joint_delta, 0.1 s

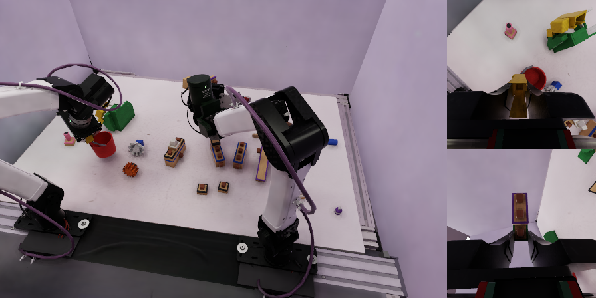R joints 45 92 51 29 35 103, 397 -21 229, 97 14 -18, -19 8 -98, 31. L joints -23 68 48 -53 -41 -69, 241 300 118, 45 53 -72, 78 -63 3, 23. Camera -346 -219 727, 70 11 -71, 15 -99 0

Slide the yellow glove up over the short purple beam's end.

R500500500500500500489 L498496492487493501487
